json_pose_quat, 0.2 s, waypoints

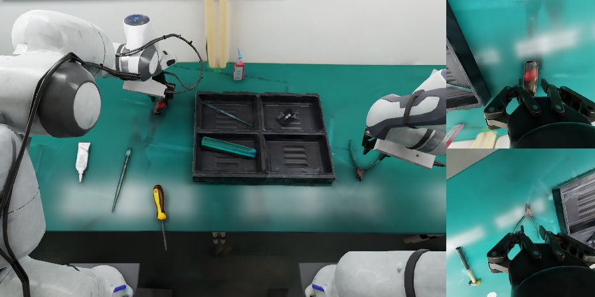R 387 -488 92, 0 0 -100, 41 91 0, 44. L 649 224 28, -2 0 -100, 22 98 -1, 53. Camera 2 -6 847, 47 -1 -88, 0 -100 1
{"right": {"position": [0.387, -0.488, 0.092], "rotation": [0.000, 0.209, 0.978, -0.001], "gripper": 0.044}, "left": {"position": [0.649, 0.224, 0.028], "rotation": [0.008, -0.111, -0.994, 0.002], "gripper": 0.053}}

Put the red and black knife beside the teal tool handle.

{"right": {"position": [0.388, -0.487, 0.093], "rotation": [0.000, 0.211, 0.977, -0.001]}, "left": {"position": [0.659, 0.221, 0.017], "rotation": [0.001, -0.105, -0.994, 0.002], "gripper": 0.054}}
